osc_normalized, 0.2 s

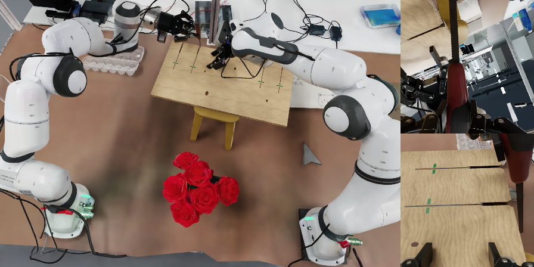R 619 -6 257, 11 63 -77, 98 -18 0, 71. L 687 61 350, -10 -98 -15, 92 -15 37, 30. Camera -206 -18 1196, 44 3 -90, 9 -100 2

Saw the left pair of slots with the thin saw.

[0.000, 0.000, 0.000, 0.000, 0.000, 0.000, -0.59, -0.041, 0.003, 0.065, -0.007, 0.014, -0.004, 1.00]
